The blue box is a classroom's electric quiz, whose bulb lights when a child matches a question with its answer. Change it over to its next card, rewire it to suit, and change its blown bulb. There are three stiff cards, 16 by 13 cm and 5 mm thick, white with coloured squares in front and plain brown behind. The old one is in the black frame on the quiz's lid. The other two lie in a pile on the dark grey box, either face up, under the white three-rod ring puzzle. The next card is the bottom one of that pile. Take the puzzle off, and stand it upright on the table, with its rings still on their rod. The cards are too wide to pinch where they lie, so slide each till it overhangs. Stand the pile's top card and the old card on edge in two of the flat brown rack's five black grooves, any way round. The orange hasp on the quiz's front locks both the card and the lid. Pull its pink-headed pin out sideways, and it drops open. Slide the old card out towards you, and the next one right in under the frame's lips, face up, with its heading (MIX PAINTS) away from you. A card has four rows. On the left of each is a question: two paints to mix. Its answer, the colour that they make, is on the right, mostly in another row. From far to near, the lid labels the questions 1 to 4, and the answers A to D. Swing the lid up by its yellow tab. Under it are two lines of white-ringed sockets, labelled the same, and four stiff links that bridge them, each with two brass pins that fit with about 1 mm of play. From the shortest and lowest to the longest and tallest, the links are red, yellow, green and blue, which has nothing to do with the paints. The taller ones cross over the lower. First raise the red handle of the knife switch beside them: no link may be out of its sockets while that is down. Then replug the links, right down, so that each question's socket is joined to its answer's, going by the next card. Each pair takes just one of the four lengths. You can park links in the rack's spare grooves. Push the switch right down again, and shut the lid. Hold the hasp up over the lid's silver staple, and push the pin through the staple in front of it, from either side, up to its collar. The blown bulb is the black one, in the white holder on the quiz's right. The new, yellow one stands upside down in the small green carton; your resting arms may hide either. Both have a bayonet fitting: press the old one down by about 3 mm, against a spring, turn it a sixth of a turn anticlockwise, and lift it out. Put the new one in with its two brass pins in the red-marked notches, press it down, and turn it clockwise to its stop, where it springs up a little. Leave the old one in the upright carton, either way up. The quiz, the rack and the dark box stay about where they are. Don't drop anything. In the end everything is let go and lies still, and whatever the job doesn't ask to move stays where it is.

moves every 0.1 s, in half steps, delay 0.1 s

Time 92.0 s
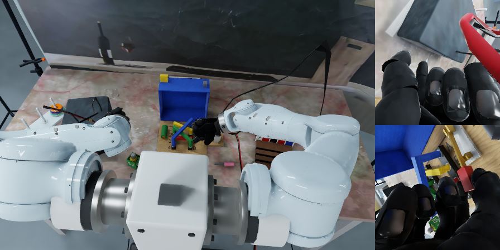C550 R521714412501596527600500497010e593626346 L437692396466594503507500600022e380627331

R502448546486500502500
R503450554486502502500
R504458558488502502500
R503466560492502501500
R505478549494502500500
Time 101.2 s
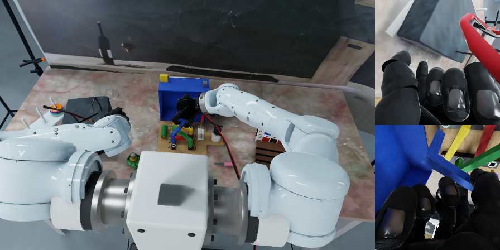C550 R500702417485597480581500441008e584632349 L437692396466594503507500600022e380627331

R504496505
R504496505
R504496505
R502496506
R502496506
R502496506
R502496506
R502496506
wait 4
R495488497500514500500
R489476493501528502500
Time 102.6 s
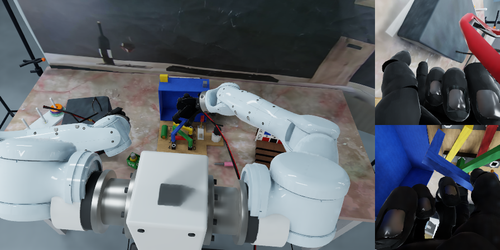C550 R500701418485597481579500439008e585632348 L437692396466594503507500600022e380627331

R477450474499550504500
R473434462498570507500
R484426451496576514500
R499432446495578516500
R541448445493578519500
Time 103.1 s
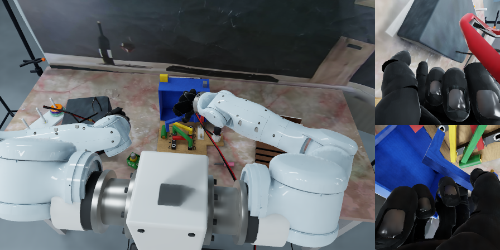C550 R500687415472596493532502405008e594636338 L437692396466594503507500600022e380627331

R566456443493576525500
R602482450491566524500e548516409
R613494453491554524500e552510395
R629510463490544522500
R629516469493534519500
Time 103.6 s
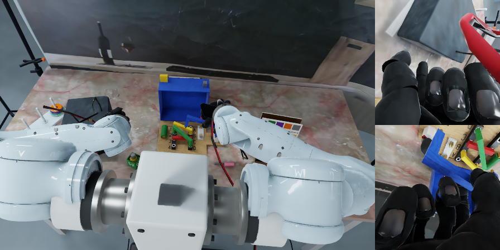C550 R523681404453588509472495404008e605637320 L437692396466594503507500600022e380627331

R632524479494524513500
R632528480492516509500
R635532488493508504500e537436427
R638536491494504502500e530434444
R637540496496498495500
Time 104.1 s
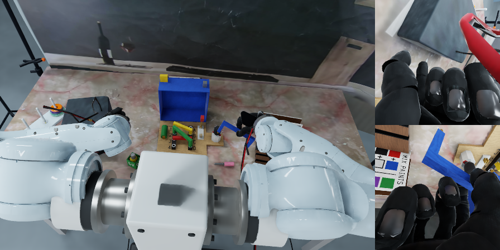C550 R551686399446583511459485410008e616626299 L437692396466594503507500600022e380627331

R639544499496492489500
R634548505496484482500
R636548511500478475500
R615546518503474472500
R595546520505472469500
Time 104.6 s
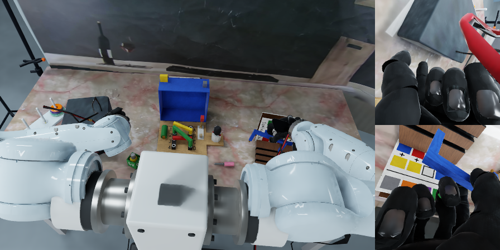C550 R587697401457590503470489405008e619616295 L437692396466594503507500600022e380627331

R549546514503484482500
R518544505501496496500
R497528499
R497512497
hold
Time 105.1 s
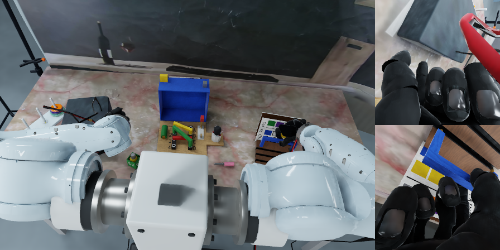C550 R597706403467594501479494402008e618621297 L437692396466594503507500600022e380627331

R496502499
R496502499
R496502499
R496502499
R496502499
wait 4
R502500499
R504500499500498500500
hold
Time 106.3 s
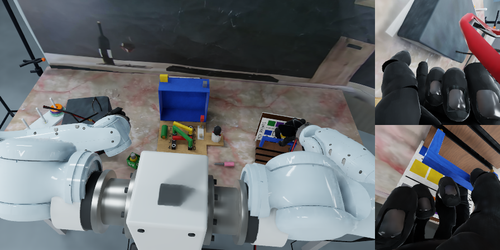C550 R596706403467594501480494402008e618622297 L437692396466594503507500600022e380627331

hold
R503506501
R503512501
R500518500
R498518501
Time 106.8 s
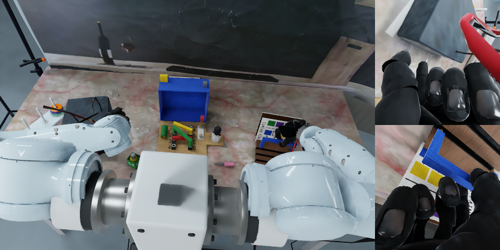C550 R597708403467594501480494402008e617623297 L437692396466594503507500600022e380627331

R498518501
R498516501
R500510500
hold
hold
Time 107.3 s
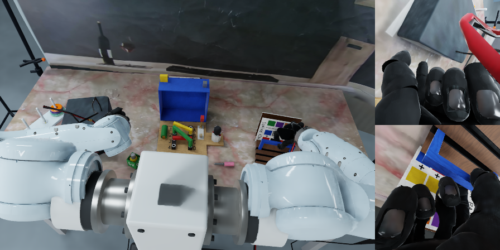C550 R597711403467594501480494402008e616625298 L437692396466594503507500600022e380627331

hold
R500502500500500500521
R500502500500500500521
R500500500500500500511
hold
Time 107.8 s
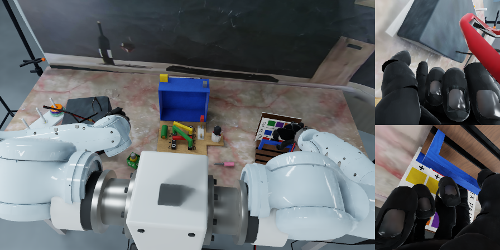C550 R597711403467594501480494402021e616625298 L437692396466594503507500600022e380627331

hold
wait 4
R498476501
R497452499
R465440482507494477500
R428444464514488453500
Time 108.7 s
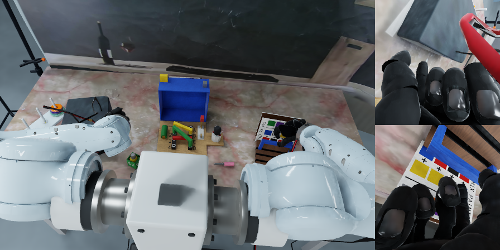C550 R597707403467594501480494402022e617622297 L437692396466594503507500600022e380627331

R371456453518484450500
R352468451519488454500
R337482464518496471500
R336488481518502484500
R343498500514510498500
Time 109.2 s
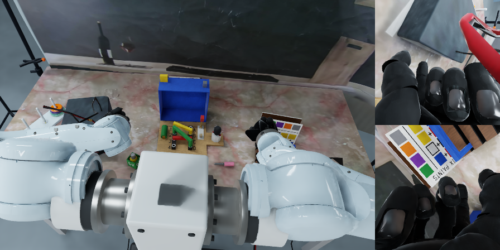C550 R569695396511598519489520403022e614627298 L437692396466594503507500600022e380627331

R344506510509516508500
R351514527504522518500
R358520535500526525500
R365524545494532533500e348592549
R367528549488538540500e336572546
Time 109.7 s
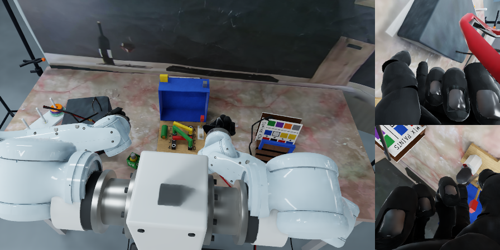C550 R531697402504597523469523408022e587657310 L437692396466594503507500600022e380627331

R378530558477546545500
R382530563470548550500
R417520554474538538500e357504540
R447514536481528525500e389498515
R481516512488516514500
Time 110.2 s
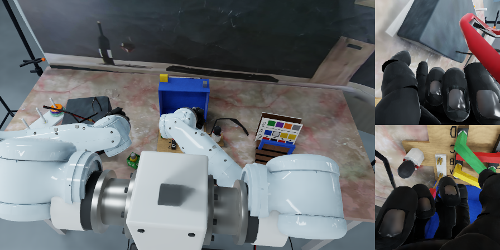C550 R503702415474596508437489423022e551666322 L437692396466594503507500600022e380627331

R496510501493506504500
R504504501
hold
hold
hold
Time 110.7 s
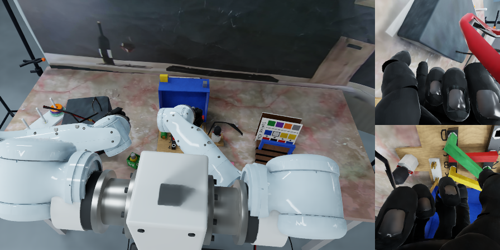C550 R501704416470595506434484427022e544665322 L437692396466594503507500600022e380627331

R496516501
R492532502
R494542500e474504479
R493546498e469506474
R496540493
R500530494
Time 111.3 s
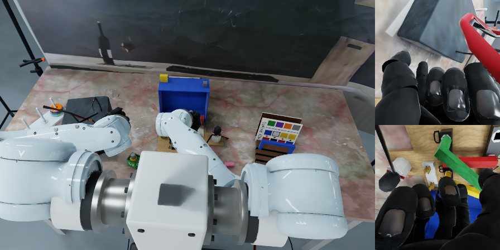C550 R500710417470595506434484426022e541666320 L437692396466594503507500600022e380627331

R499514496499500503496
R499508496e491502490
R501504497e491502492
R499502496
hold
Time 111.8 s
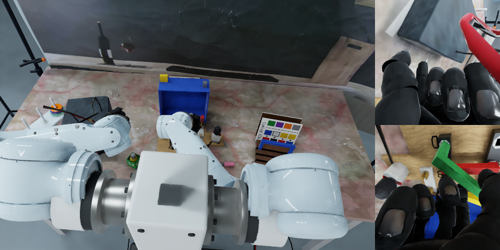C550 R500713417470595505434483427022e539666319 L437692396466594503507500600022e380627331

hold
R499502498500500500486
R499502498500500500486
hold
hold
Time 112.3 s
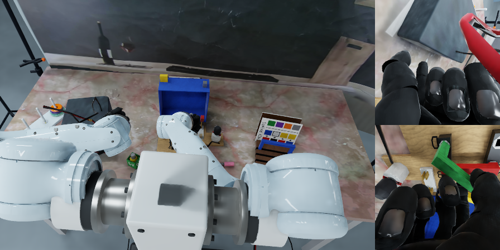C550 R500713416470595505434483427008e539666319 L437692396466594503507500600022e380627331

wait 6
R499492498
R499484498
R500474500
R499472503
R499464503e490498501
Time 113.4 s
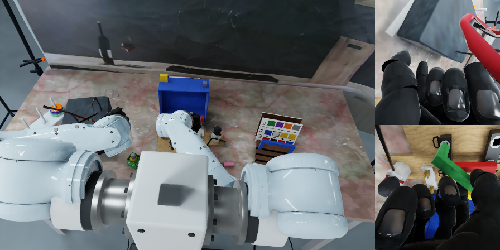C550 R500711416469595505434482427008e539666318 L437692396466594503507500600022e380627331

R502458506e490498501
R499472503
R501490504
R501498502
hold
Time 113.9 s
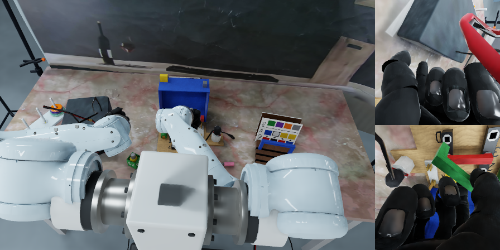C550 R500705416469595505434483427008e538666318 L437692396466594503507500600022e380627331

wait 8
R519486494499492503500 L518504509499504496500
R535472485496484506500 L535508516497506490500
R578458469492472509500 L568514535496512482500
R606448457489464512500 L594520550494516475500
R635452456494470508500 L609524557493518471500
R638460458499476504500 L609524559493518473500
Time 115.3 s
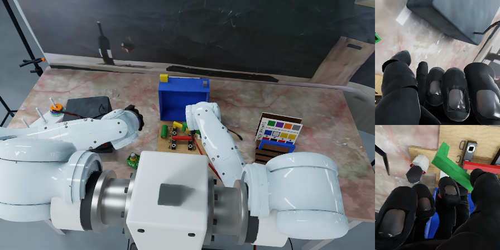C550 R515697409463592490455473415008e555668313 L453696403480598501517503598022e386632336

R641482456500484500500 L609524559493518473500
R643492460503488497500 L609524559493516471500
R643506460503490497500 L608526560493516471500e564542528
R645514460504494494500 L608526560493518471500e570540528
R645524462504494492500 L606530556491516471500
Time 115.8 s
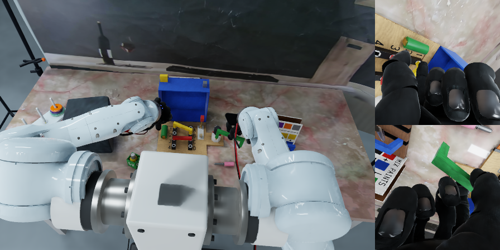C550 R548694399464592486469474409008e578664298 L481702417506600495535503594022e400641345

R641530461502494493500 L604528555491516473500
R644538464501492491500 L577518543496512480500
R644542464499488492500 L550512530496506487500
R629542469496486495500e558452471 L522508516498502494500
R612542475495484497500e553454487 L509502508
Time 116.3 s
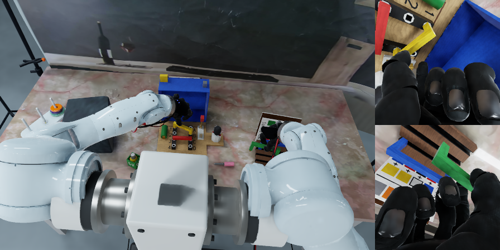C550 R581701391471595486478479405008e591656284 L501708427523597488545500589022e414646351

R566544483497490497500
R528548489
R502532493
R498516494
hold
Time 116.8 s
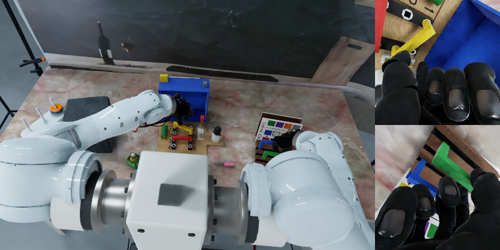C550 R593710389473595483483478404008e597651282 L502708427523597488545500589022e415646351

hold
R501502497496500501500
hold
hold
hold
R502506499
